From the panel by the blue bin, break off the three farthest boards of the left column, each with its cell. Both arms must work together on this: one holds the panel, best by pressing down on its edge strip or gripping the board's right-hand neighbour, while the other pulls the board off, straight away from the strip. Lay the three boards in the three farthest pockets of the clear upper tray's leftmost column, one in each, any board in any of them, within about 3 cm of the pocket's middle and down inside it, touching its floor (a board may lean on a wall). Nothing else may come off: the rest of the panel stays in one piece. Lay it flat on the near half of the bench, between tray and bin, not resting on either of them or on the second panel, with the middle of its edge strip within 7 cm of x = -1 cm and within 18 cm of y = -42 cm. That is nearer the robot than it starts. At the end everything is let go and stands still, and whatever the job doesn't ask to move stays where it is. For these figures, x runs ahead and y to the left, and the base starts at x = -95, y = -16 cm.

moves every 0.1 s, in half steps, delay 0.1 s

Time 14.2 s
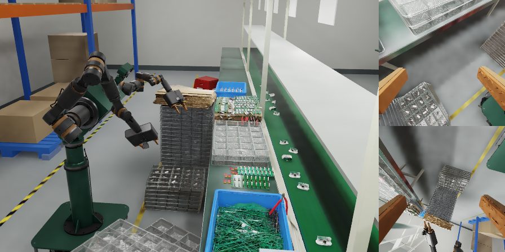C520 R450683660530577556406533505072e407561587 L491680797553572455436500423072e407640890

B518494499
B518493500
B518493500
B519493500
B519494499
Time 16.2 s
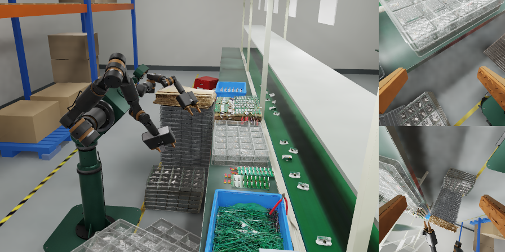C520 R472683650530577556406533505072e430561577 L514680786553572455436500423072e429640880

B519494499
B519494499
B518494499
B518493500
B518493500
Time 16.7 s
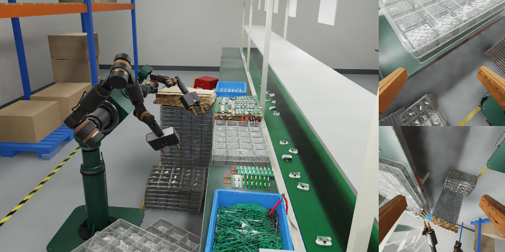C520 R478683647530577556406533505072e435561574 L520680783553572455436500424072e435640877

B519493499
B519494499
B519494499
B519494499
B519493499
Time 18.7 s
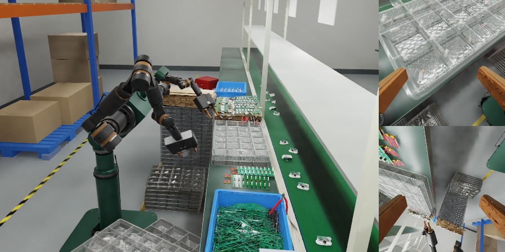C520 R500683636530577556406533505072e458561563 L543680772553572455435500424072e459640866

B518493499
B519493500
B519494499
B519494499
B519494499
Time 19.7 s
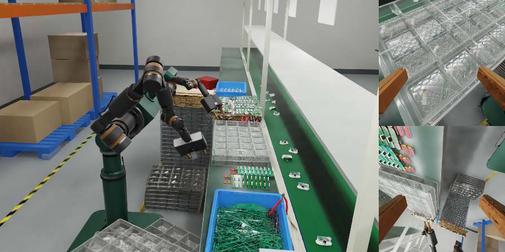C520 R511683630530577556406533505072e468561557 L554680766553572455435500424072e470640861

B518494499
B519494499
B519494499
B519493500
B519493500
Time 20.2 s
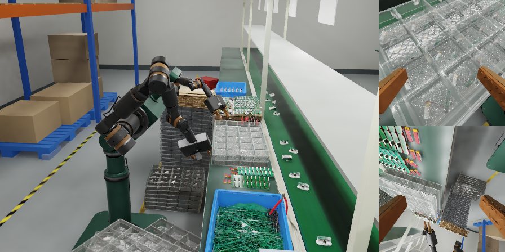C520 R516683628530577556406533506072e473561555 L560680763553572455435500424072e476640858

B519493499
B519494499
B518494499
B518494499
B518494499
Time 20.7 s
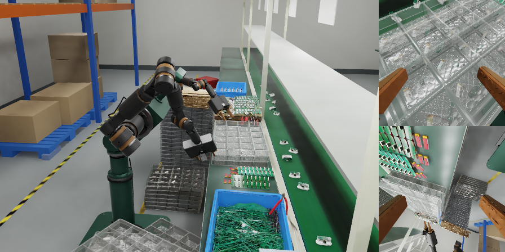C520 R522683625530577556406533506072e479561552 L565680760553572455435500424072e482640855

B519493500
B519493500
B519493499
B519493499
B519494499
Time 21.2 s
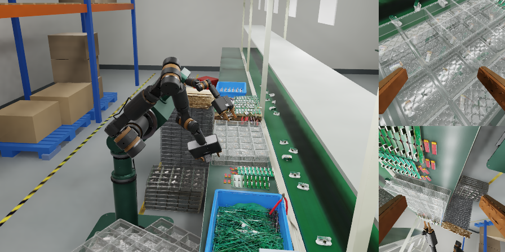C520 R527683622530577556406533506072e484561549 L571680757553572455435500424072e488640852

B518494499
B518494500
B518494500
B519493499
B519493499
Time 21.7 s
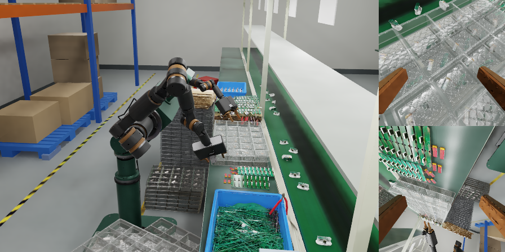C520 R533683619530577556406533506072e490561546 L577680754553572455435500424072e494640849

B519493499
B519494499
B519494499
B519494499
B519494499
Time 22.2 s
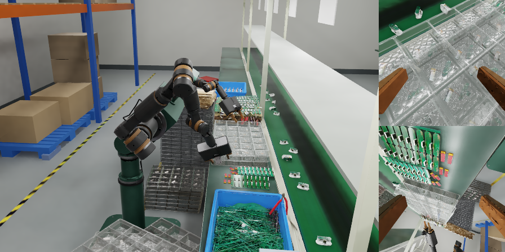C520 R539683616530577556406533506072e495561543 L583680752553572455435500424072e499640847

B518493500
B518493499
B518493499
B519494500
B514495500
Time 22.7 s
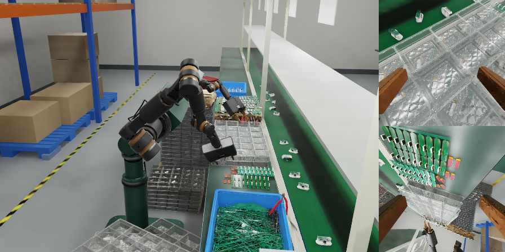C520 R544683613531577556406533506072e500561541 L588680749553572455434500424072e504640844

B510497499
B505498500
hold
hold
hold
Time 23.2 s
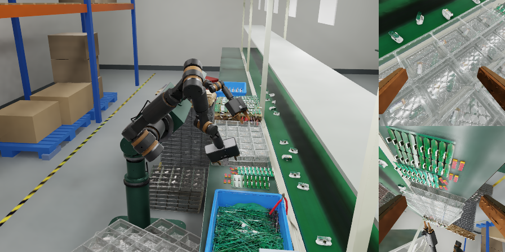C520 R546683612531577556406533506072e503561541 L590680748553572454434500425072e507640843

R503508504497500504460
R507516507493502509460
R516530514486504514460
R523544519479506521460
R529556524473506528470
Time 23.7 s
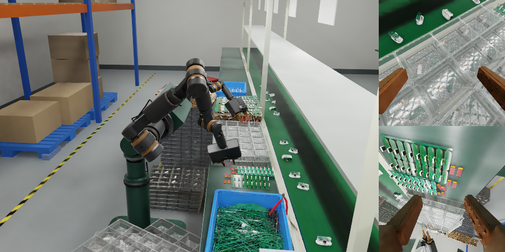C520 R550691614521588543402520507023e510565550 L590680747553572454434500425072e507640843

R532564530470508532481
R532562530472508530493
R530558528473506528500
R519556520484504516500
R508554515493502507500
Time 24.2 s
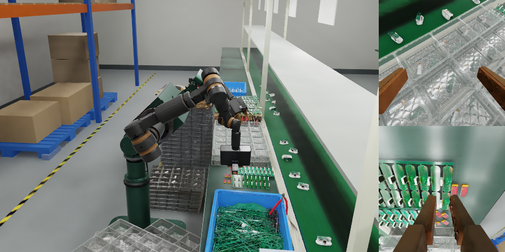C520 R556705620502597524400500510012e522574565 L590680748553572454434500425072e507640843

R501542504
R500528502
R500514500
R500504498
hold
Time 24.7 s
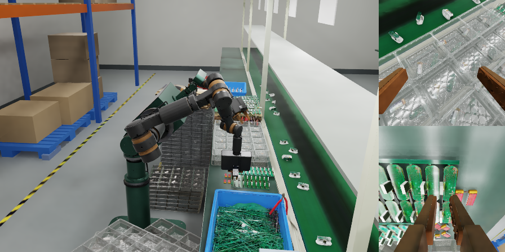C520 R556711621501598522401498510012e526580570 L590680748553572455434500424072e507640843

hold
R500512498
R501522496500504500500
R502524498
R500522498
R498512500
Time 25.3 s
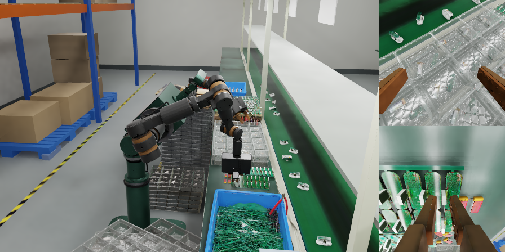C520 R556716620501598522401498512012e527582571 L590680748553572455434500424072e507640843

R498504500
hold
hold
hold
R500500500500500500488
R502500500500500500488
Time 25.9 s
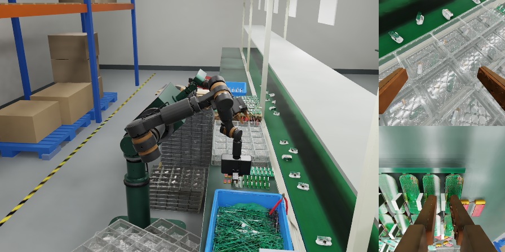C520 R556716621501598522401498512003e528582571 L590680748553572455434500424072e507640843

hold
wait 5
R489498493
R480496488
R467498482
R461500477
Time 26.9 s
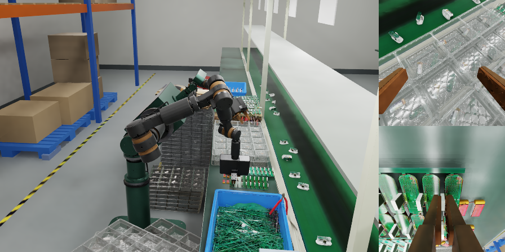C520 R553716619501597523401499512003e526581571 L590680748553572455434500424072e507640843

R456500474
R456500474
R454500472
R454500472
R456500474
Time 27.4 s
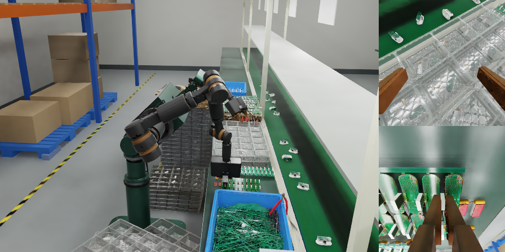C520 R541716612501597522401498512003e522576571 L590680748553572455434500424072e507640843

R454500474
R465500480
R476500485
R489500491
R496500497
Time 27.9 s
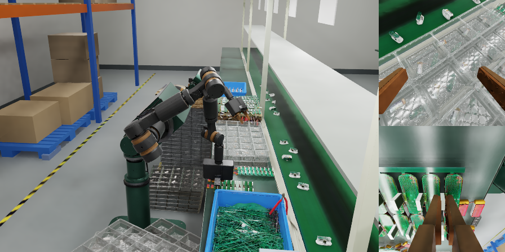C520 R533716608501597522401498512003e520573572 L590680748553572455434500424072e507640843

hold
hold
hold
R500500500500500500514 L500500486500502500460
R500500500500500500509 L498500472502506502460
L495502446504512503460
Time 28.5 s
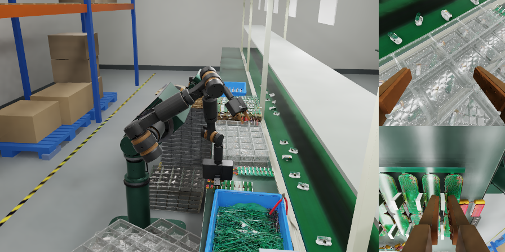C520 R533716608501597522401498512014e519573572 L590679745551572454433500426052e511630839

L492500422506518503460
L487506401510524503470
L487508387512526502481
R500486500 L486510379513528504492
R500474500 L486508379511530505500
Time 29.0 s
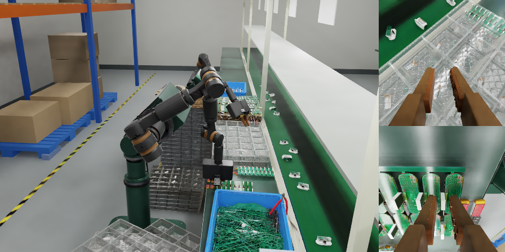C520 R533715607501598521401498512012e518571569 L587679714538576448417502444013e528591814

R510460499 L486504379509528505500
R518450498 L488502379510528503500
R560468494 L490502376510528501500e564504401
R595488490 L488502375509528505500
R616500489 L481504371505528507500
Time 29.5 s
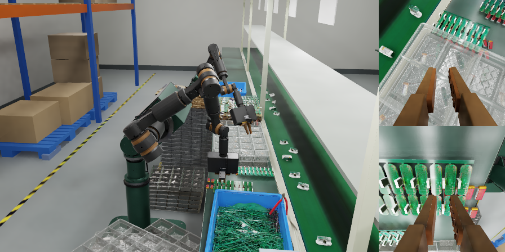C520 R548707604501598521401498512012e519572560 L585678681522581446406503466012e545580781

R623504485 L482502369505528505500
R617504486 L483504373507528505500
R609504487 L483504373507528505500
R580514491 L483512375505526503500
R552524495 L484520379504524503500
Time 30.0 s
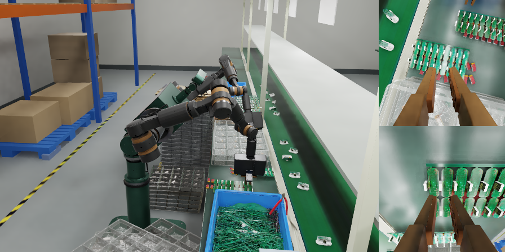C520 R573708601502598521401499513012e528583551 L582679652508585447401502488012e558594761

R522526499 L484536385504522503500
R506526501 L483548387503520504500
R498516500 L484564395502516502500
R498506500 L486574399502514502500
L486576409500514502500
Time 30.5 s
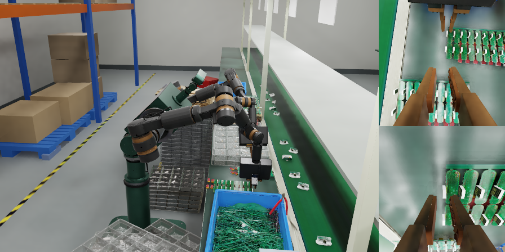C520 R576712601501598522401498513012e532588551 L580693622498586450400502506012e562611732

L485574415500512502500
L487566447500508502500
L488562473
L495546491
L498530498
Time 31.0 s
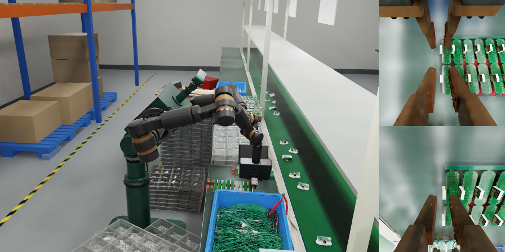C520 R576712601501598522401498513012e532588551 L577707611494586450401500511012e561624719

L500514500
L500506500
hold
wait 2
R498508502 L499508504
R497518508 L499514508
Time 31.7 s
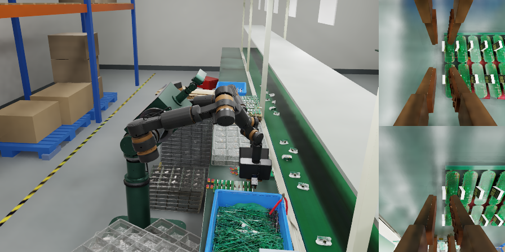C520 R576713602501598522401498513012e532589551 L577709611494586450401500512012e561627719

R499524506 L499520508500502500500
R498524502 L499524506
R500512500 L499522504
L500518502
L500508500
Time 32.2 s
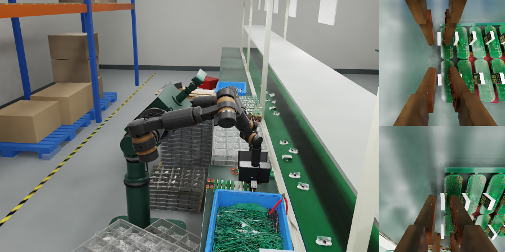C520 R575716602501598522401498513012e533591552 L576714612493586450401500513012e561628719

hold
hold
hold
R500502500500498500488 L505500503
R500502500500498500488 L509498505
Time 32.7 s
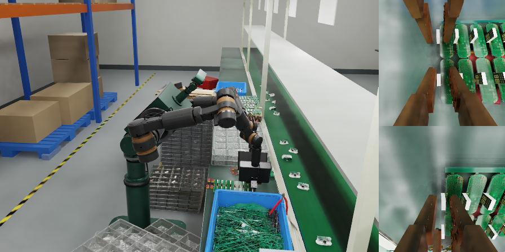C520 R575717602501598522401498512004e533591552 L576715612493586450401500513012e561629719

L506498503500500500489
L502500500500500500489
hold
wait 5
L502500514
L506498527
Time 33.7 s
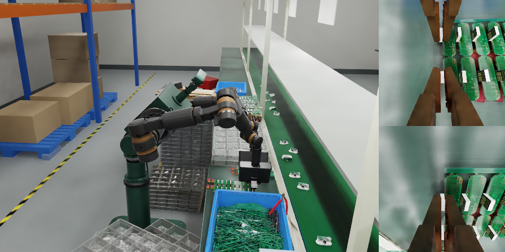C520 R576717602501598522401499512003e533591552 L577714613493586449401500513003e562628721

L509490537
L508490543
L506466531
L504446516
L503452506
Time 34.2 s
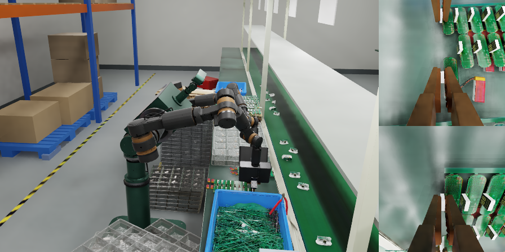C520 R576717602501598522401499512003e533591552 L579708621494586450401501514003e564624728

L502468502
L500486500
hold
hold
hold
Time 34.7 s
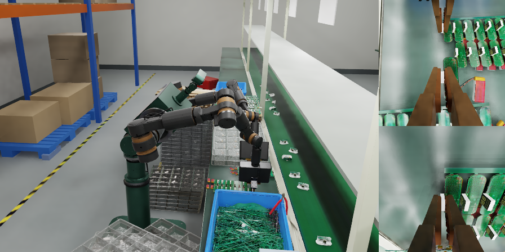C520 R575717602501598522401499512003e533591552 L579704622494586450401501514003e564619730

R500500500500500500514 L501488508
R500500500500500500509 L500478516500496500498
L502452530500492500498
L502430544502490500498
L506414560500484498498
L508406570500482498498
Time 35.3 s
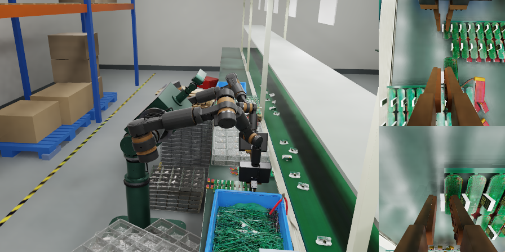C520 R575717602501598522401499512012e533590552 L579688633498587450400500504003e563607742

R498488500 L516420585498478500498
R498474500 L519438592498474500498
R496458501 L523466606498468502498
R490446501 L526482616496464503498
R478474503 L529494623496464503498
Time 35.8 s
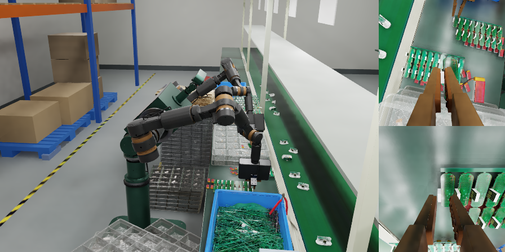C520 R574710601501598521401498512012e531588551 L583678656509586449402497479003e557591763

R470508504 L531498625496462503498
R478522503 L529502625496460503498
R494524501 L529500623496462503498
R500514500 L529500623496462503498e454484587
L529500623496460503498e453492585
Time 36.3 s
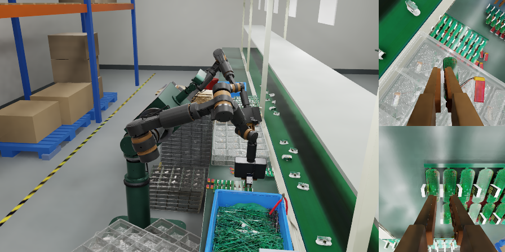C520 R570712603501598522401498512012e530585552 L592678692526585454418493443003e544583788

L527500623497460505498
L527500623497462505498
L527500623496462503498
L527500623496460503498
L527500621494460503498
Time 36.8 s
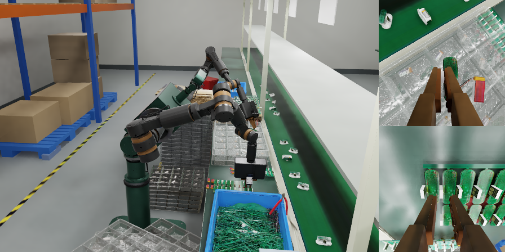C520 R570712603501598522401498512012e530585552 L600679725539584463445489417003e532585809

L527502621495462505498
L527502621495462505498
L527500621494460503498
L526500614496464503498
L524500604496466503498
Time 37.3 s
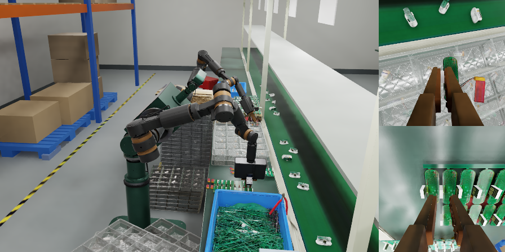C520 R570712603501598522401498512012e530585552 L606680754546585474473485405003e521593824

L520502584496472503498
L515500567496478501498
L510500545498486500498
L508500527498492500498
L504500512
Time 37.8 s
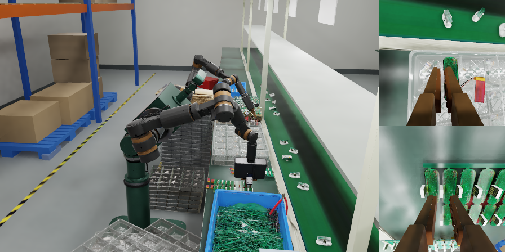C520 R570712603501598522401498512012e530586552 L610680771549585480492482402003e516600832

hold
hold
hold
R502510502 L501510506
R503520504500498498500 L504520514
R502522502 L504532512
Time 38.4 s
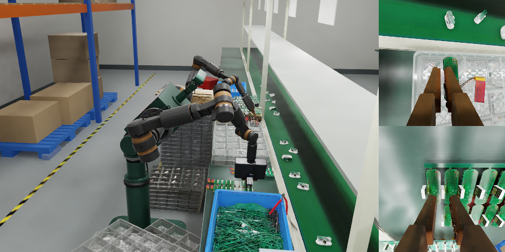C520 R571714603502598522401499511012e531586553 L610682772549585481492482402003e515603833

R500520500 L501540510
R500512500 L499544504
R500504500 L500544500
L498544500
L498544500
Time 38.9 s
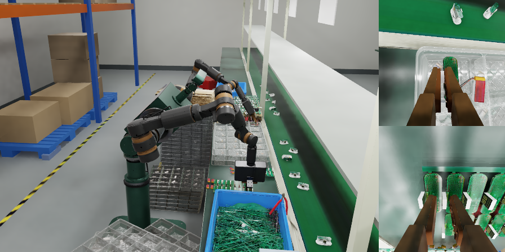C520 R571716603502598522401499511012e532588554 L611692774550585481492483402003e517609835

L498536500
L498528500
L498514498
L498504500
hold
